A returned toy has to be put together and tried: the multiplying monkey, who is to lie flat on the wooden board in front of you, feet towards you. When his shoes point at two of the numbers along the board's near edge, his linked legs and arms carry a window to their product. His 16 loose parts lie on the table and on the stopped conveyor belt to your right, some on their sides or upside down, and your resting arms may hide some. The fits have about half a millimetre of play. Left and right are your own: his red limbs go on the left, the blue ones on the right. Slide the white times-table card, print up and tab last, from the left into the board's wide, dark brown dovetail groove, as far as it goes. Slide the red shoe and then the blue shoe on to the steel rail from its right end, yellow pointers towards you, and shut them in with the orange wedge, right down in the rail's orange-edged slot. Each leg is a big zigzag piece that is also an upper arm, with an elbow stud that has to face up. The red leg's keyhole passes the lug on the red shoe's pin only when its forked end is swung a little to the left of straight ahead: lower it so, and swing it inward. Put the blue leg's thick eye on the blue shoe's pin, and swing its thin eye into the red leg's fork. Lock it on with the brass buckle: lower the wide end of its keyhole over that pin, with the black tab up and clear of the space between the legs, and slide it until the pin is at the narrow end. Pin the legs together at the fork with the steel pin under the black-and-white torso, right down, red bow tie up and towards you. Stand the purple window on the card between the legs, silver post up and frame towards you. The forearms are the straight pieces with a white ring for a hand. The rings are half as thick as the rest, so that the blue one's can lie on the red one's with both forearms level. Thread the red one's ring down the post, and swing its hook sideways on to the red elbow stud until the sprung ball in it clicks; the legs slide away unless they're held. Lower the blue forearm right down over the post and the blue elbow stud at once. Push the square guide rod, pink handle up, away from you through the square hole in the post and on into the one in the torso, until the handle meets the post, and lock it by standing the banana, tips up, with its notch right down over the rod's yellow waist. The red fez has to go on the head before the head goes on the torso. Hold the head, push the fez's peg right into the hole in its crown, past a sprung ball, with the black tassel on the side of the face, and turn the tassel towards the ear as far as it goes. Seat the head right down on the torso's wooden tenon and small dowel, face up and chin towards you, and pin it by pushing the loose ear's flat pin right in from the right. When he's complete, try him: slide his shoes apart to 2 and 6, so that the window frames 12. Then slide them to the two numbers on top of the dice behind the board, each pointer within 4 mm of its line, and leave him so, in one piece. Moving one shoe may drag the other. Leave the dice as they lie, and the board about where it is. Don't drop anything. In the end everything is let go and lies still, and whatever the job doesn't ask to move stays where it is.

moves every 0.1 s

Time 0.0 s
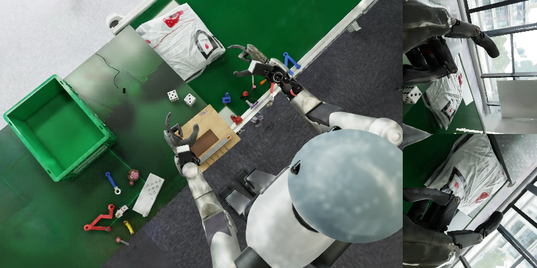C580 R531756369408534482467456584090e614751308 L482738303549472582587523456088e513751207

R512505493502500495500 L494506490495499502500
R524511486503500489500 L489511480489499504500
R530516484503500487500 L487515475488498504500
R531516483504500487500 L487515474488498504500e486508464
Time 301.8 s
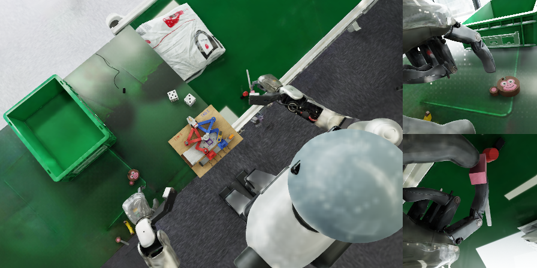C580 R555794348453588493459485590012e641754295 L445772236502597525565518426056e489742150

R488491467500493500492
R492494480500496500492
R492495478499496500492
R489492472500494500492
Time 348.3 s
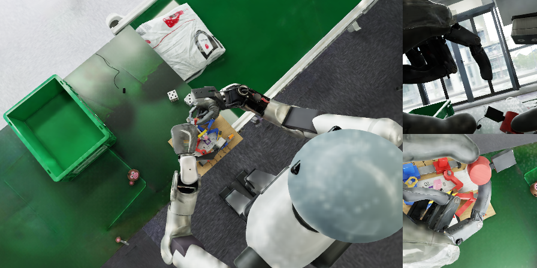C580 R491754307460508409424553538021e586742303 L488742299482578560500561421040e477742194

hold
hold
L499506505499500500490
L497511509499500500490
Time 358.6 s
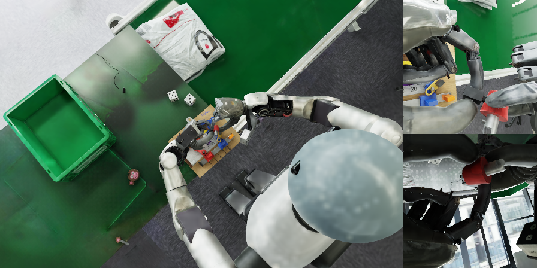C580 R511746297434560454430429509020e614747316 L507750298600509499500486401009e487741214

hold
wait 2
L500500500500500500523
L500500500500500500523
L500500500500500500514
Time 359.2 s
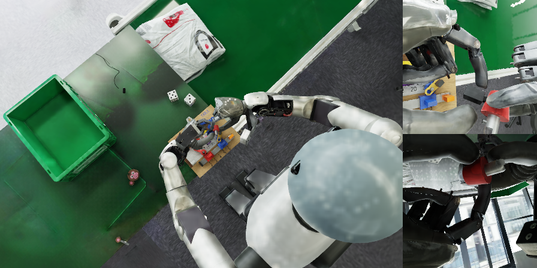C580 R511746298434560454430429508020e614747317 L507750298600509499500486401022e487741214

hold
hold
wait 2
L489499500
L480498500
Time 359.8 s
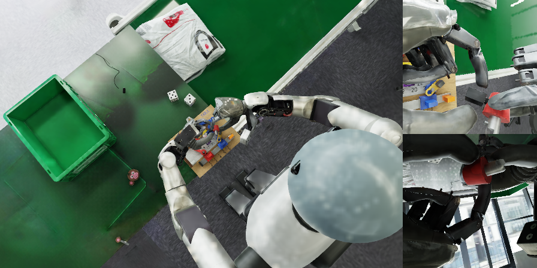C580 R511746298434560454430429509020e614747317 L505749298600508499500487401023e486740215

L482499500
L485499500
L485499500
L485499500
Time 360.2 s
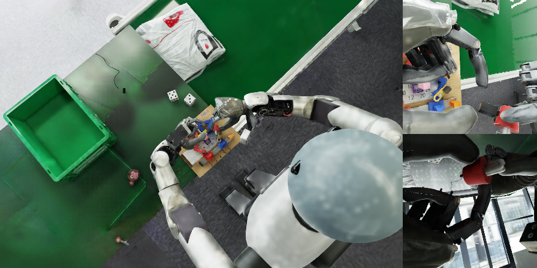C580 R511746298434560454430429509020e614747317 L499748298600508499500487401023e482736216

L488499500
L490500500
L491500500
L492500499
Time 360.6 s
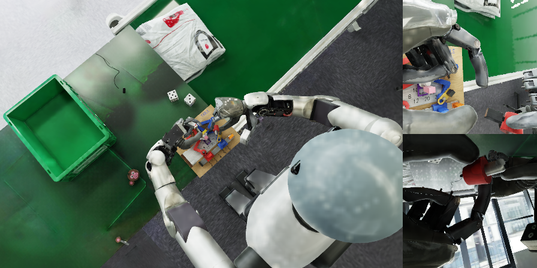C580 R511746298434560454430429509020e614747317 L495748298600508499500487401023e480734218

L493500499
L493500500e491494499
L493500500e491493500
L494501499
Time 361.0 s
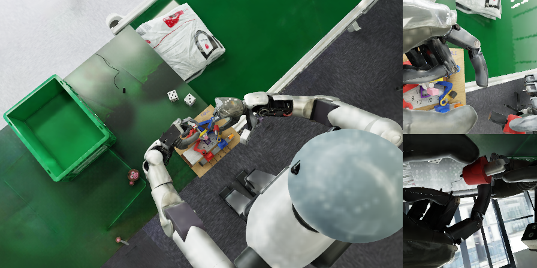C580 R511746298434560454430429509020e614747317 L493748298600509499500486401023e478732218

L497501499
hold
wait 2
R511504509500504496490 L491506496498499505500
R522508519500509493490 L484510491498498511500
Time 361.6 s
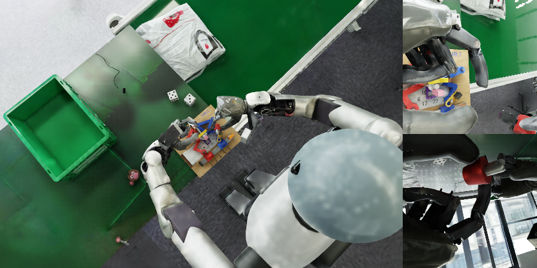C580 R513747300434562457428432512020e617747317 L491749297599514500502485401023e476731217

R527512523501510492490 L482511489498498513500
R528513521501509491490 L483512489497499512500
R528512522500510491490 L482513489497499512500
R527511522500510492490 L482511490498498513500
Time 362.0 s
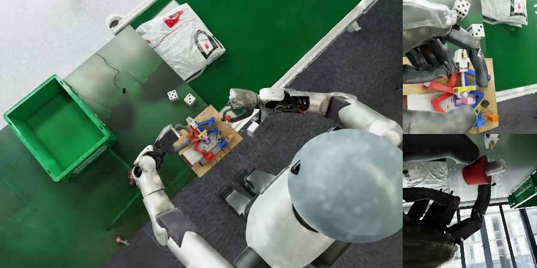C580 R524751309436570467423440523020e630746319 L483754293595532501507482402023e472731212

R528511521501509491490 L482511489498498513500
R528511521501509491490 L482512488497499513500
R527511522501510491490 L482513489497499512500
R527512521501510491490 L482511490498498512500
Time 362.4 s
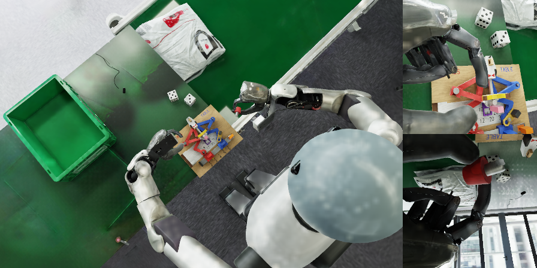C580 R534755318442578476420450533020e641743321 L476759289587549502512481403023e468730207

R528512521501509492490 L482511489498498513500
R528512521500509492490 L483512488497499513500
R528511521500510491490 L483512488497499512505
R528511521501510491490 L483512489497498512505
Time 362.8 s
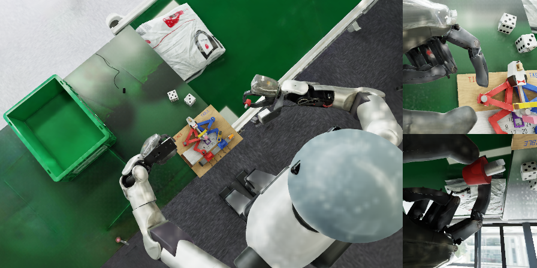C580 R545759328448584485421459545020e651739321 L469763284577564502518480404025e465729202

R527511520501509491490 L483512489497498512500
R527511520500509491490 L484513489497499512507
R527511521501509491490e518492496 L483513489497499513507
R527511521501509491490e516492496 L483512489497499512500
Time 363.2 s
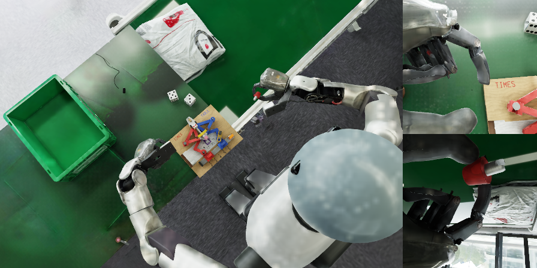C580 R556763337457590492423468555020e658735321 L461768280564577500524481405029e463729198

R527511520500510491490 L483512488498499512507
R527511521500510491490 L483512488498498513507
R526510520501509492490 L484513488497498512505
R527510521501509492490 L484513489497499512507
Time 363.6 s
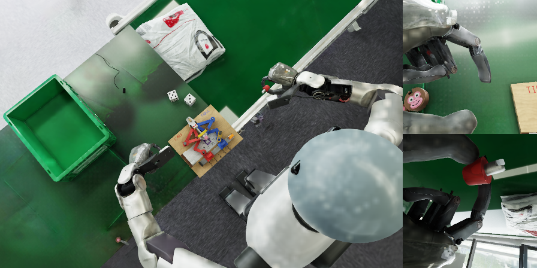C580 R566767346467595498429477566020e664731321 L454773276548588499530483406034e462728193

R528511522501510491490 L483513489497499512507
R527511521501509491490e509497495 L483512489497499512505
R516507511500505495490e504502493 L480514486497498515509
R504504501 L477517484496498517509
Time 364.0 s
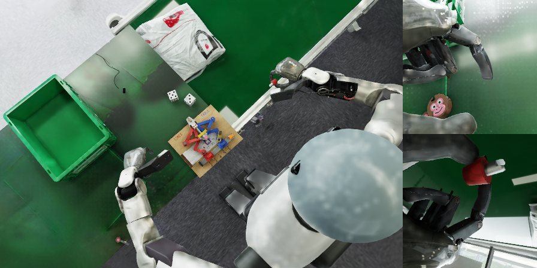C580 R575770352476597502434482573020e667729320 L446778272529596496535486408042e461728190

R500501498 L476519483495498518514
L476518484496498518512
L476518483496498518515
Re498508493 L476519483496498518511
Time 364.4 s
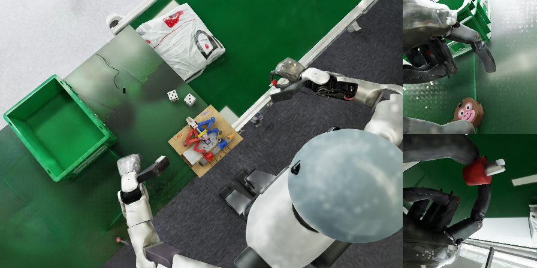C580 R575770352477597502434482573020e667730319 L435786265502600491542492409058e460728186

Re498509492 L487512490498499510506
R499501498 L489511490497499508511
L485511490497499511511
L485512489497498511507
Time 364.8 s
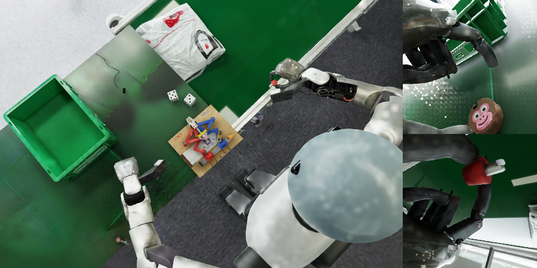C580 R574770352476597502434482573020e666731318 L428790262486598488544496410068e461729185

L492508493499499506500
Re497508493 L495507494499499504511
Re497509492 L493507493498499506511
R499501498 L493508493498499506507
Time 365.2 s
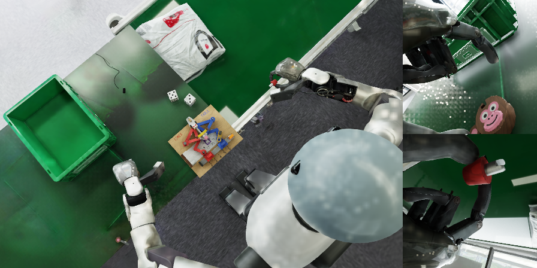C580 R574770352476597502434482573020e666733316 L425792260478597486546498411076e461730184

L494506495499500504500
L496505496499500503500
L497505497499500503500
L497505497499499503500
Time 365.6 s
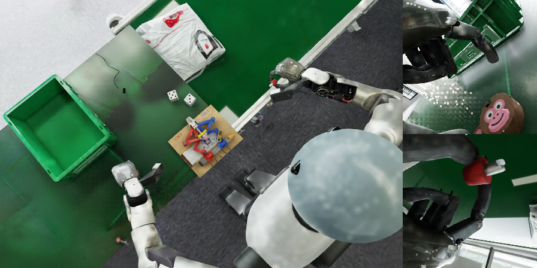C580 R574770352476597502434482573020e666733316 L423794258473595485546500411077e462730184

Re497508493 L497505497499499502500
Re497508492 L497504497499500502500
L499503498
L500502499
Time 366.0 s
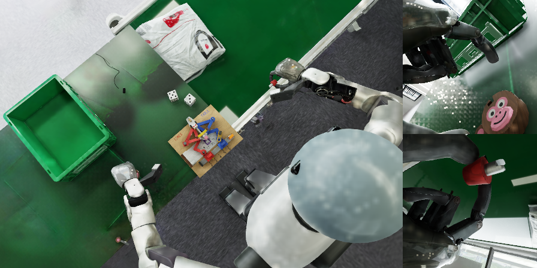C580 R574770352476597502434482573020e665735314 L422795257470594484547500411077e462730184

hold
hold
hold
hold
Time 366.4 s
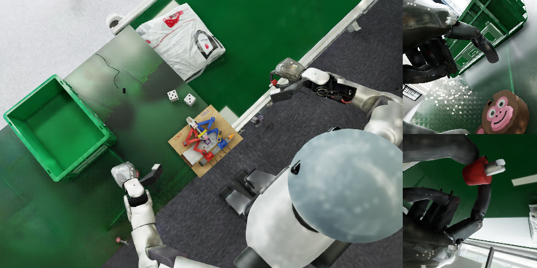C580 R574770352476597502434482573020e665735314 L422795257470594484547500412077e462730184

hold
hold
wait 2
L500511500500501500487
L499522499499503500487
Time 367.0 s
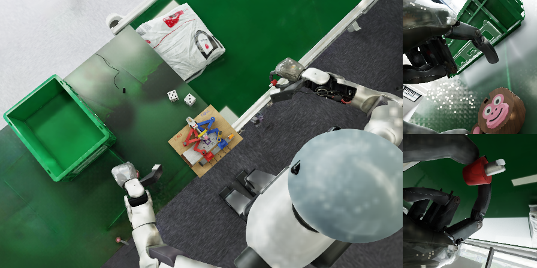C580 R574770352476597502434482573020e665735314 L421798257470594485545500411072e463731185

L499523498499502500490
L497516499
L498509500
L499504501
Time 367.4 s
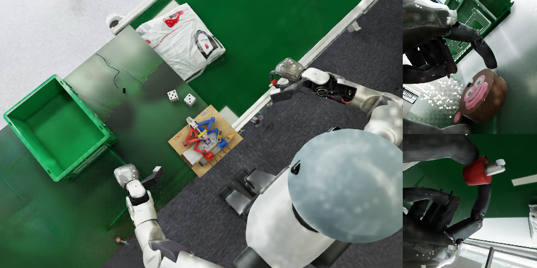C580 R574770352476597502434482573020e665735314 L421804256470594484544499410064e465733189

L499501502500500500460
L499501501500500500460
L500500501500500500460
L500499500500500500460
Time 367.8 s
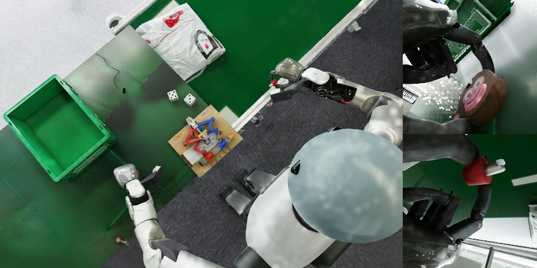C580 R574770352476597502434482573020e665735314 L421805256470594485544500410051e465733189

L501499500500500500460
L500491500
L499482500
L498477500
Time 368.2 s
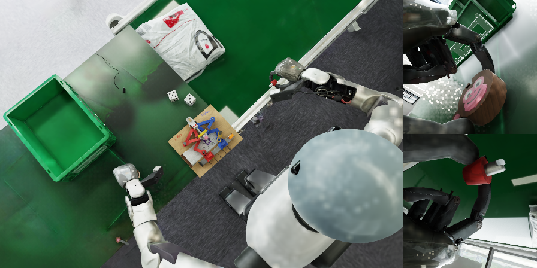C580 R574770352476597502434482573020e665735314 L421800256470594484544499410051e463732187

L498477499
L498486500
L497494500
L498498501
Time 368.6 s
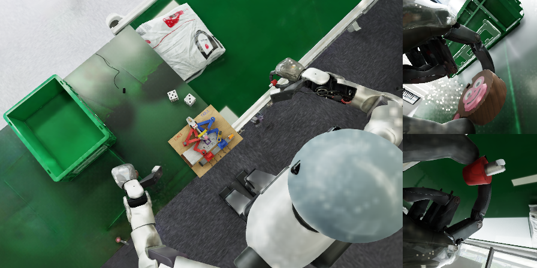C580 R574770352476597502434482573020e665735314 L421796256470594484544499410051e462730184

L499498501
L499498501
L499498501
L499498501
L499498501
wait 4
R488498491495500503490 L508494504501498494490
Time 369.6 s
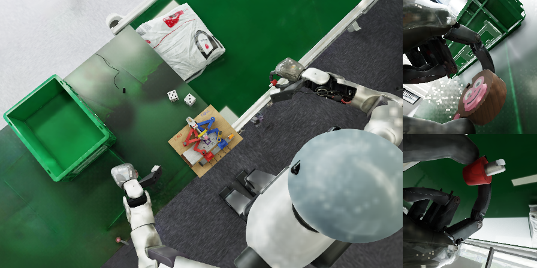C580 R574770351476597500434483573020e664736314 L422795257472595484545499411051e462730184

R477495482489499507490 L516489508502496488490
R475493483490499508490 L515488509503497489490
R475493484491500508490 L515488508503497489490
R472493481489500509490e478520488 L517488509503496487490
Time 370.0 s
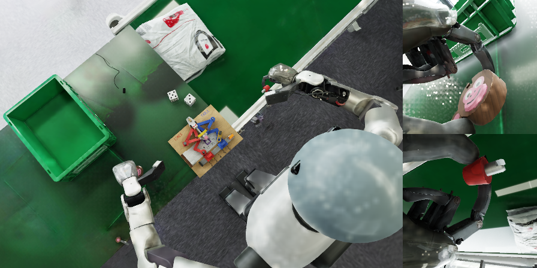C580 R564768344466593486435487575020e658741311 L428790260490599487549493413051e461730184

R475493483490500508490e478519487 L515490508503497489490
R475493483489500508490 L516490509503497489490
R473493482488500509490 L519489509503496486490
R475494484490500508490 L517490509503497488490
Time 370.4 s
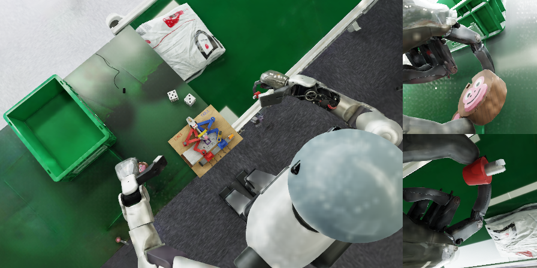C580 R554765336456585472436492576020e650748307 L435785264508599491552488416051e462730184

R475494483490500508490 L516490508503497489490
R472493481488500508490 L519489509503497487490
R475494483490500507490e475513484 L517491508502497489490
R475493483490499508490e474513482 L517491509502497488490
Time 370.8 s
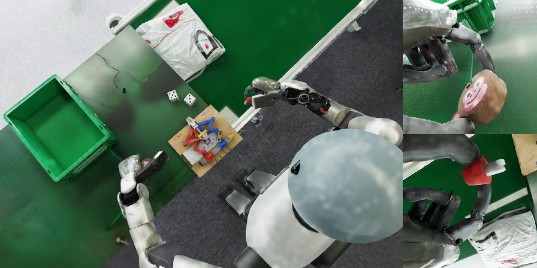C580 R544763329448575459436496577020e642752302 L441780267525597495554482418051e462731186

R472492480488500509490 L519489510503496486490
R475493483489500508490 L516490509503497489490
R475494482489500508490 L517491508503497489490
R472493480488500509490 L520490509503496486490
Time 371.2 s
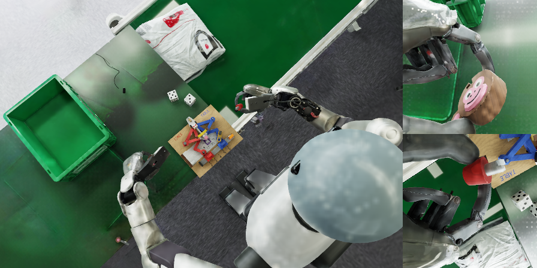C580 R534761322440561448436501577020e633756296 L448775271543590501555475420051e464733187

R475493482490499508490 L518491508502497488490
R475493483490499508490 L517491508502497488490
R472493481488500508490 L519489509503496487490
R475493481490499507490e476502482 L517491508503497489490
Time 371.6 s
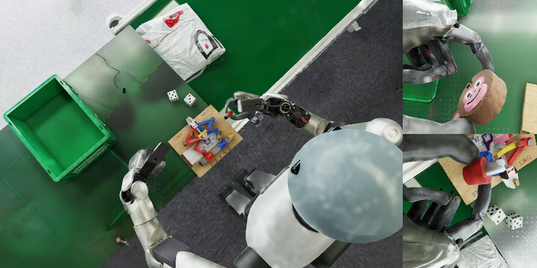C580 R524758314434545440435506576020e624757290 L454771274558581507554469422051e467735189

R475492481490499508490 L518491508503497488490
R472492480488500509490 L519489509503496486490
R475493482489500508490 L518491509503497488490
R478486484492500505490 L519490509503497487490
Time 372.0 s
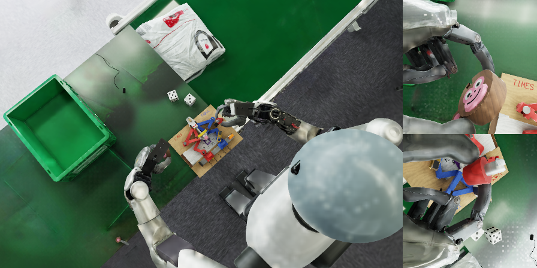C580 R514756307431529434434510574020e616757284 L461766277571569514552462423051e470738191

R478479485495500504490e484498500 L523487511503496484490
R484482490497499503490e491498506 L517492508502497489490
R494493497 L518491508503497488490
L522487510504495484490
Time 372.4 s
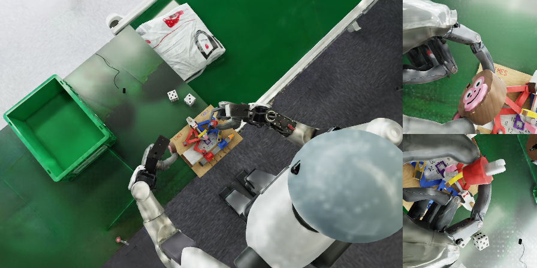C580 R509750304430524432433511573020e612756285 L468760281582553521548456424051e474740193

L527485513504495482490
L526487511503496482490e490494490
Re504500510 L523487510503496483490
Re505500511 L524485511503495483490
